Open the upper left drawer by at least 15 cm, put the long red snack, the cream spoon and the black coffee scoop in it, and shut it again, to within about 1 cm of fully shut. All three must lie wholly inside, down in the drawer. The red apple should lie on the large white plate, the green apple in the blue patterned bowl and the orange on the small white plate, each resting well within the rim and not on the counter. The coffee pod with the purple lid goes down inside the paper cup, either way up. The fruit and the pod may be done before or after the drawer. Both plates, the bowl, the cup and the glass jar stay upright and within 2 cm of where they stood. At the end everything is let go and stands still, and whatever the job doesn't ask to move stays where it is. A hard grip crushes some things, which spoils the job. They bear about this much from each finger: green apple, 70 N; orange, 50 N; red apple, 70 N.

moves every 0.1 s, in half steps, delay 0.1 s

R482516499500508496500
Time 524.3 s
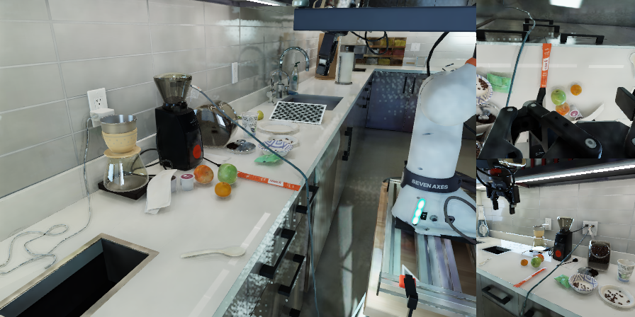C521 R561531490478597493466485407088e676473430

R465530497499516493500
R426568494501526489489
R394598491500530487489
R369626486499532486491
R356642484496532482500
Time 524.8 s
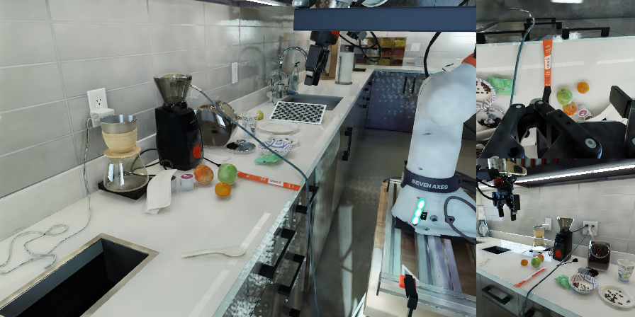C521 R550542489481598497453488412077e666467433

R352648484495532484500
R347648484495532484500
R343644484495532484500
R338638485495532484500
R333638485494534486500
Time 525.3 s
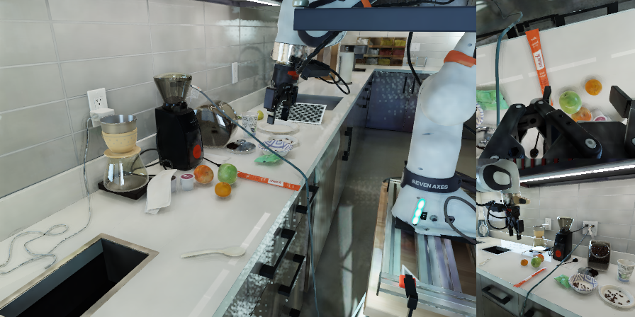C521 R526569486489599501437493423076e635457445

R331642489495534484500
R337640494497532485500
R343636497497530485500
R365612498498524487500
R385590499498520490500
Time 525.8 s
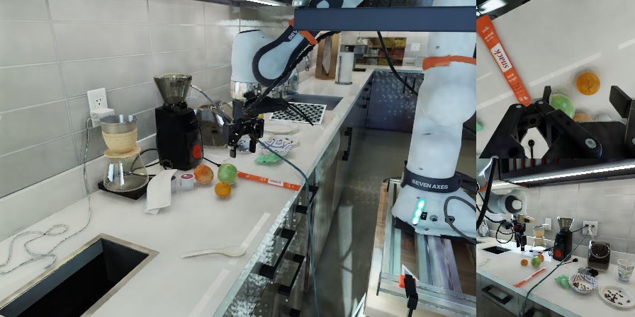C521 R502593483497600499423497436076e601460458

R417556503501514494500
R445528505502510496500
R468508505504506497500
R481498506
R488494505
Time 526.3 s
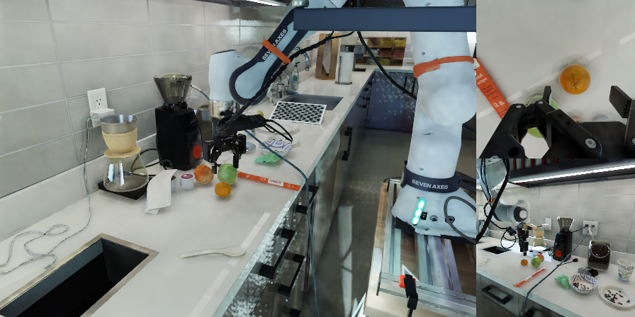C521 R492601483499600498420498441076e588467463

R491494504
R493496505
R495496504
R495496504
R495496504
R495496504
R495496504
R495496504
R495498504
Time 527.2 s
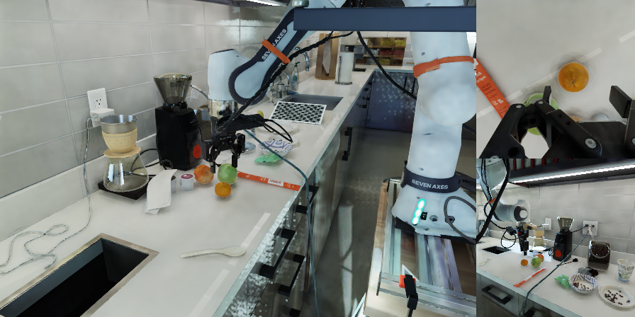C521 R491600483499600499419499441076e587467463

hold
hold
hold
hold
hold
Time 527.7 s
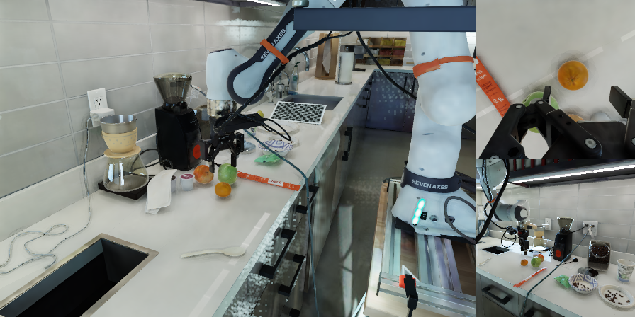C521 R491600483500600500419500441076e587467463

hold
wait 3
R500522500
R500544500
R498572499
R493592501
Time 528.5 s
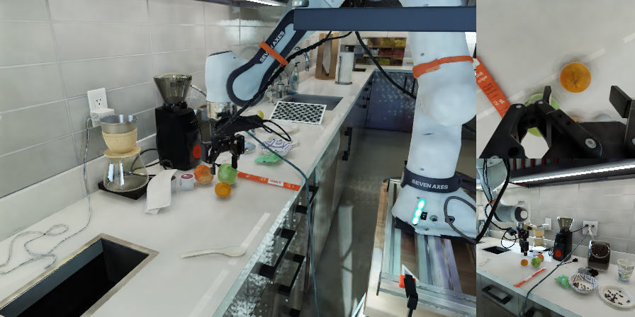C521 R492603483501600500419501441076e585468463

R490596502
R490594502
R487568502
R486544501
R486518501
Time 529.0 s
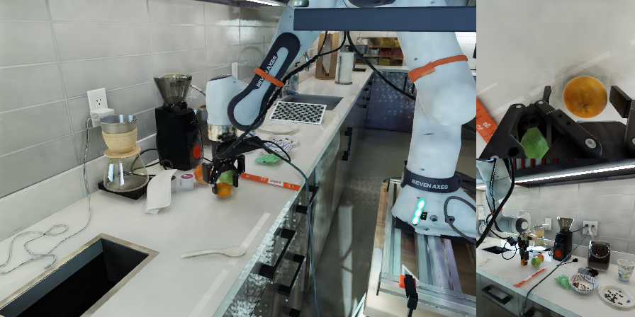C521 R492620483503600500419502441076e577475466

R486504501
R487498502502500505460
R490496502502500505460
R493498501500500504460
R496500500500500504460
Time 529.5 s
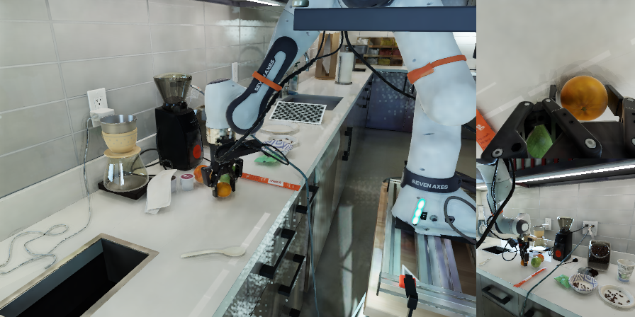C521 R491620483502600500419502441054e576476466

R496500500500500504460
R497500501500500504460
R508476502500502504460
R518450505500504504460
R542406518500508504490
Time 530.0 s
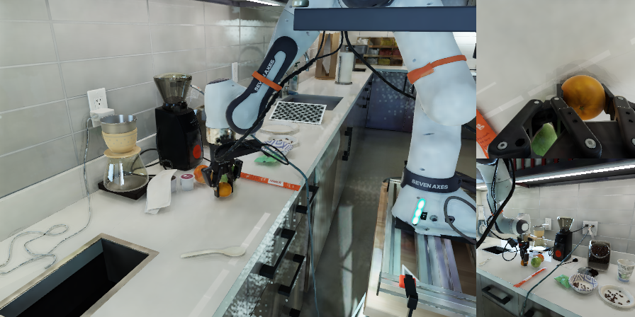C521 R491619484502600500419501441048e578474466

R568366530500510504490
R597346557498514504490
R618340577496514503490
R628366605496510503490
R627394623495506504490
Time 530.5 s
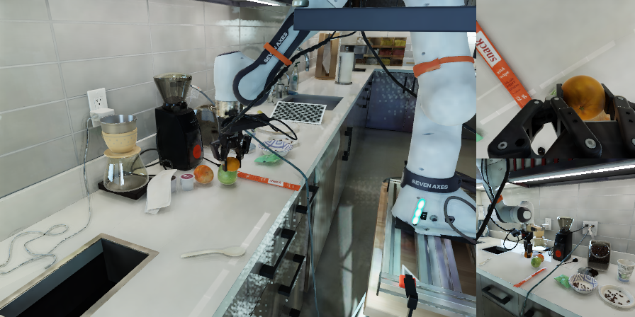C521 R501597497502600502415503448048e591465464

R619436637495504504490
R610464645494504503490
R599488649493502505490
R589498652493502505490
R579500654493500505490
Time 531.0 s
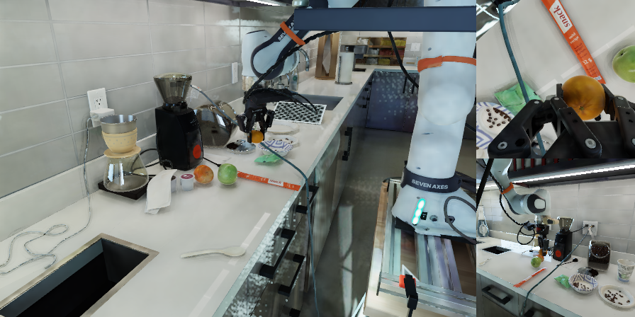C521 R522589528502600502412503453048e602461467

R569502659494500506490
R561506665495500504490
R560508668495500504490
R558512672494500503490
R556512675493500505490
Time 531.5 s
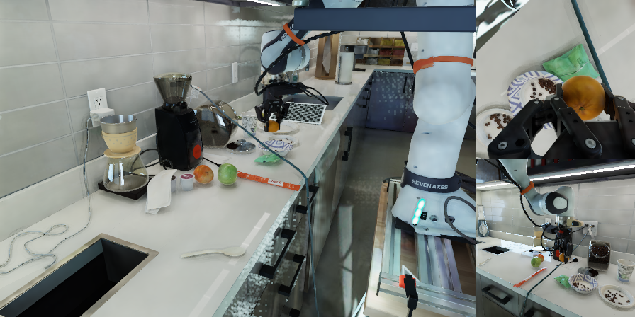C521 R536588557502600503411503455048e602464476

R552522678494502506490
R548532680494502506490
R541556677494500506490
R535574676494500506490
R523600660496498507490
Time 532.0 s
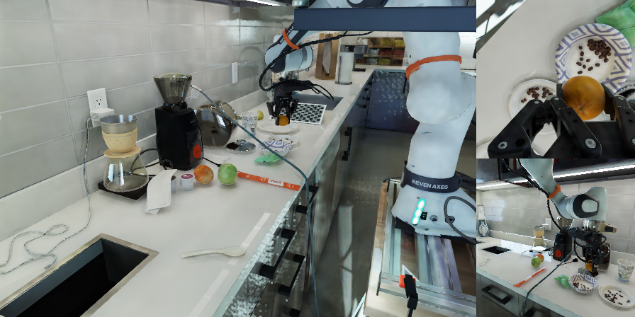C521 R551593591503600501409503459048e596476493

R512618647496498507490
R498614610496496507490
R488602582496496507490
R481578553497496510490
R478554533496496512490
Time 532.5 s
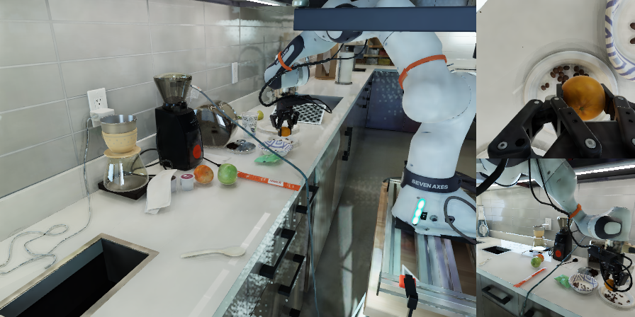C521 R555611609505600501409505459048e592492508

R481538522498496512490
R487530516498498512490
R489518512498498512490
R489510512500498513490
R489504512500498513490
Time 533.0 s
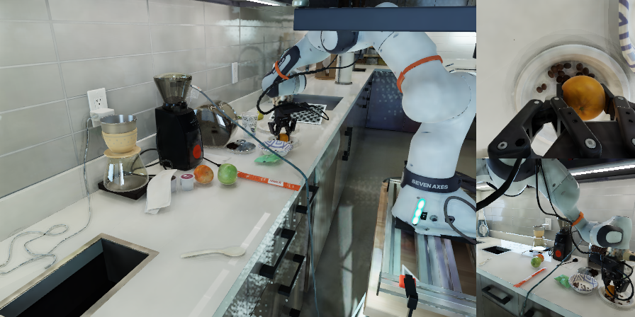C521 R554618611506600500409505458048e590499511

R489502512500498513490
R492502511500498513490
R492502511500498513490
R493504510500498513490
R491504509500498513490
R491504509500498513490
R491504509500498513490
R491504509500498513490
R494502511499500511490
R498502508501500507490
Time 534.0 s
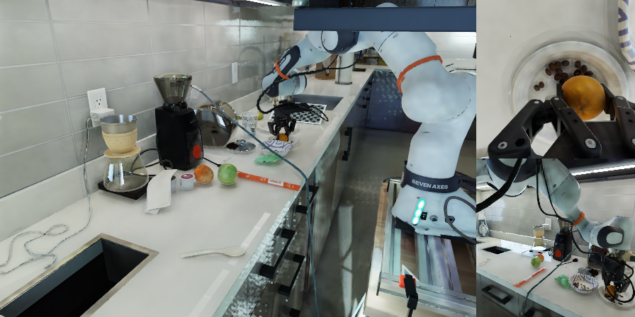C521 R553619612502600500409501458048e591500512

R497500505
R495500502
R493500501
R496500500
R496500500
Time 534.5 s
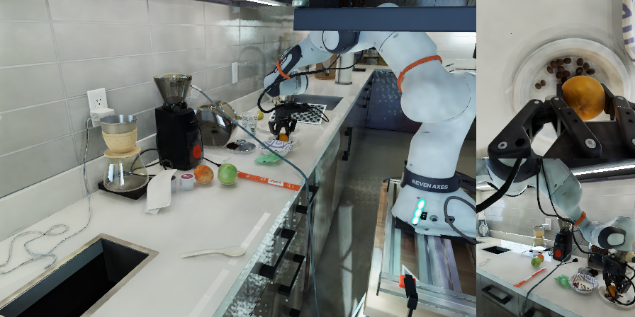C521 R553619612500600500409500458048e591500512

hold
hold
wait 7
R500502500500500500518
R500502500500500500518
R500502500500500500518
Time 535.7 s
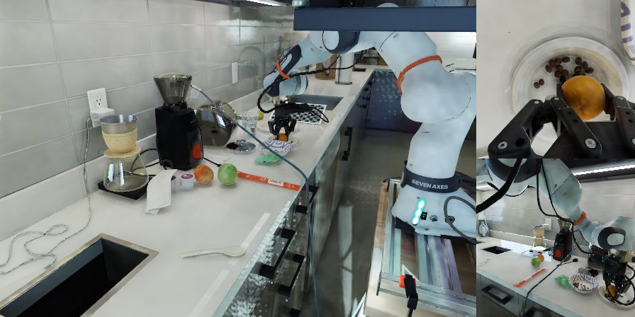C521 R552619612500600500409500458051e591500512

R501500498498500499512
R501470498
R500440496
R491394475503488504500
R484354450503478506500
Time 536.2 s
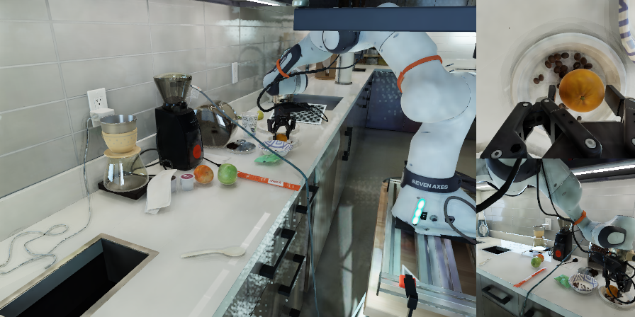C521 R551615614499600502410499457066e592496510

R467338405505466512500
R457338365504460514500
R444368329506456514522
R436396311509452516522
R429434298509452516519
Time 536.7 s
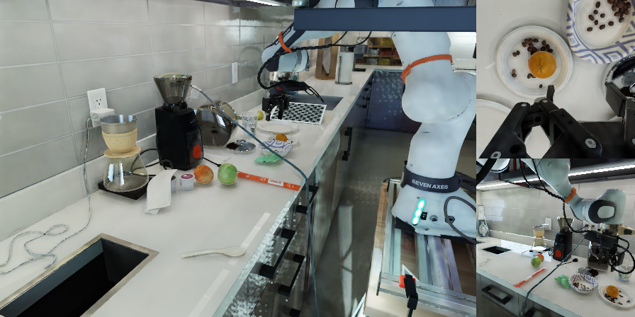C521 R537588600487599506423494436078e597479498

R429460294511454517510
R430482297511456517500
R430496301512456516500
R429504307512458516500
R426510313513458514500
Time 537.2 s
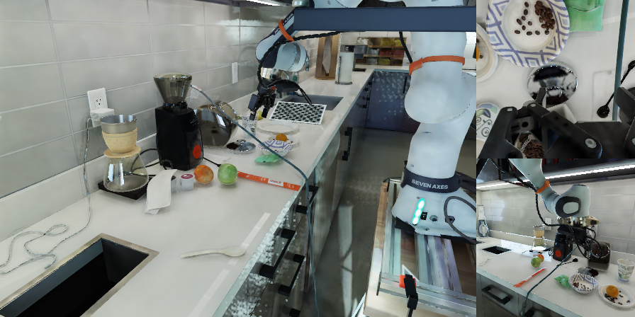C521 R517584566473596507446491416088e600467482

R424516321513458514500
R421520326513458514500
R417526333512458516500
R414532338512458516500
R411540345514458517500
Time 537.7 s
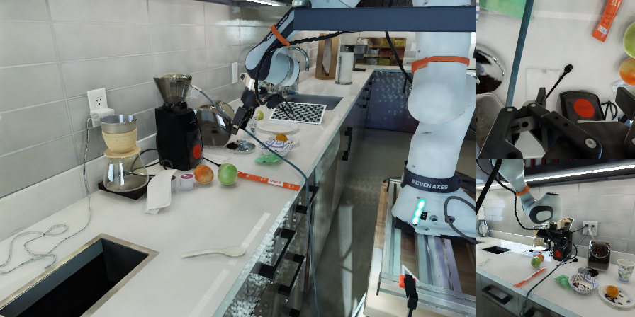C521 R497588534460592505471492404088e597465475

R407550352515458515500
R412556371513462514500
R421558389512466511500
R442548426510474507500
R455534453506482506500
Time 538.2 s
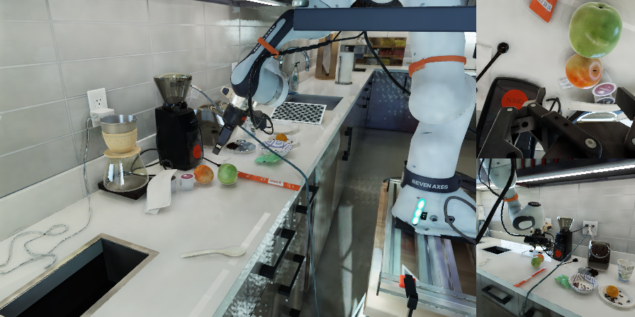C521 R482596511452588501493498400088e591468475

R472518480504490505500
R481506492503494504500
R490500497
R494498499
R496498498
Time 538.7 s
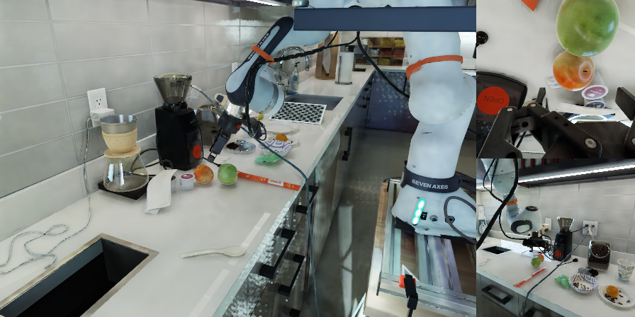C521 R478599507450587500499499400088e587471477

R496498498
R497498496
R497498496
R497500496
R497500496
R497500496
R497500496
R497500496
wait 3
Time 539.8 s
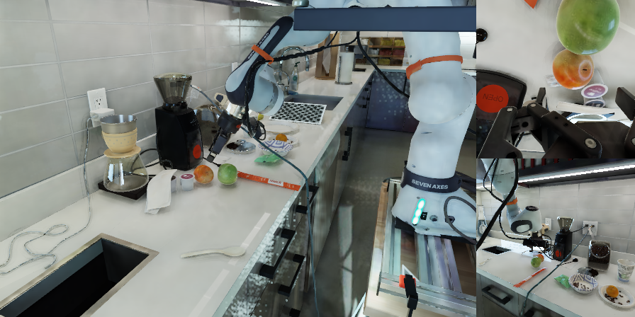C521 R477599507450587500499500400088e587471477

hold
hold
R493522501500498500500
R486544501500496500500
R477570501500494500500
R469590504500492500500
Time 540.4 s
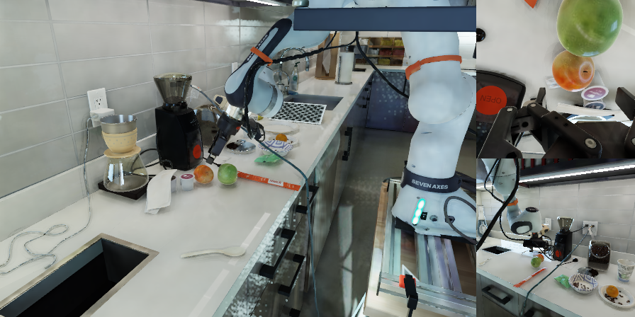C521 R476603507450587499501500400088e585474480

R464594503500490500500
R461592504500490500500
R468568505500492500500
R472544505502494501500
R480520503
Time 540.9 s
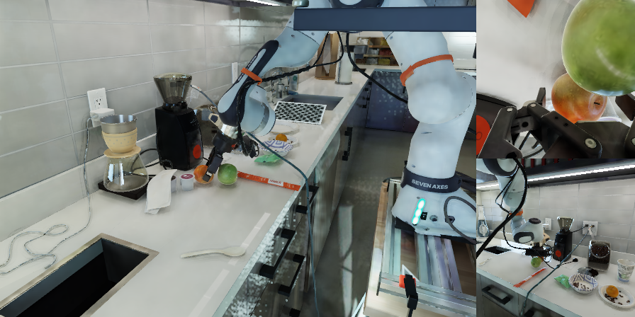C521 R472618507451587497504499400088e578484487

R487506502
R491498500502496501460
R494498499502496501460
R496498498503496499460
R498500499503496499460
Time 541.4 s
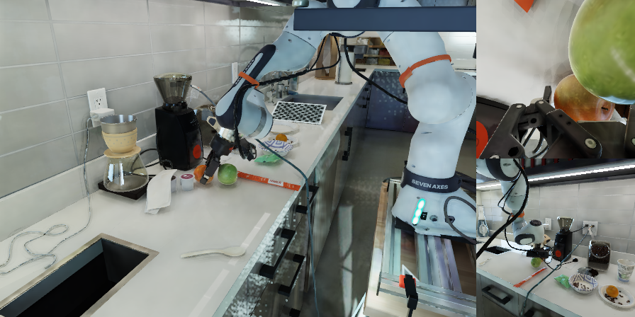C521 R471619507450586497505499400071e577486488

R498502499503496499460
R498500499503496499460
R507474508503504499460
R513448518504510500490
R528400536504524502490
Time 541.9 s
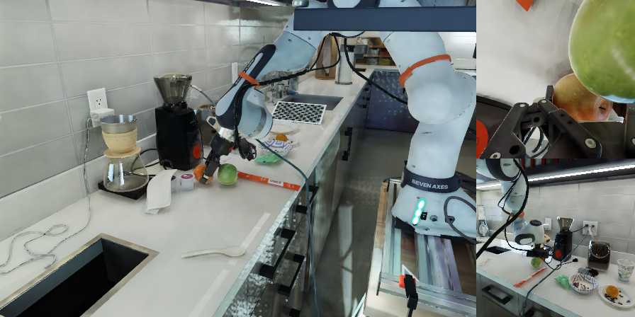C521 R470618508449586497504499400071e578484487

R544356549504536502490
R567326565505546503490
R585312570504552502490
R600322581502556501490
R609338593499558502490
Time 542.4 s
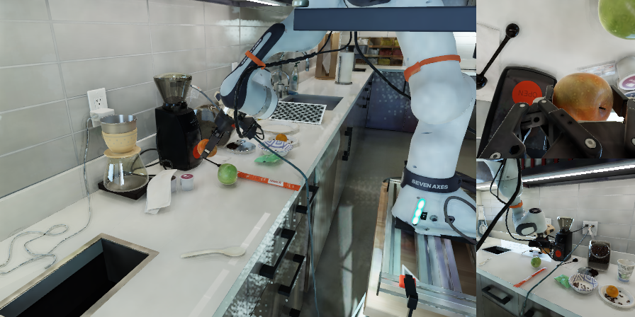C521 R476593524447584515478504402071e586473477

R616370610498554504490
R620400623496548503490
R619438637496544503490
R615464646497540501490
R606486650497538501490
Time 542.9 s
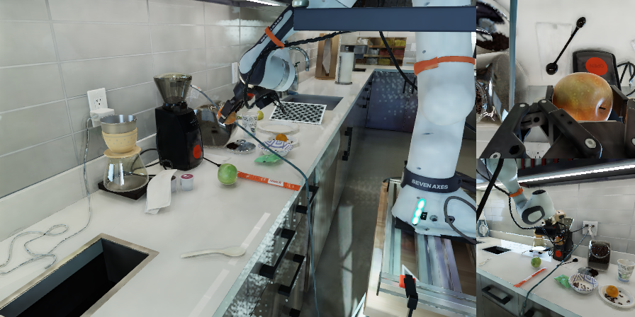C521 R494575552451581533450505414071e596464470

R599498653496536503490
R590502662496534503490
R581506671497534505490
R575510674497534505490
R571512677499534506490
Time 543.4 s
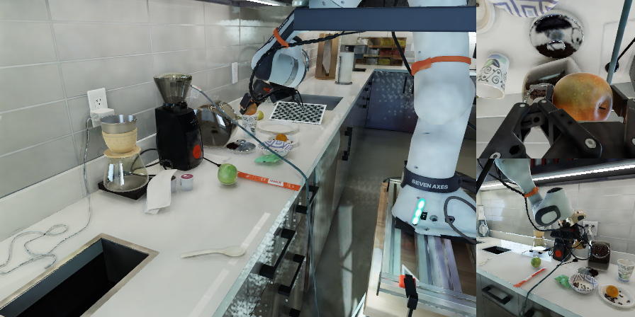C521 R514576582459580543431504427071e597467479

R568512677499532506490
R569510680499532506490
R570508683499532506490
R569506685499534506490
R568510686499536506490
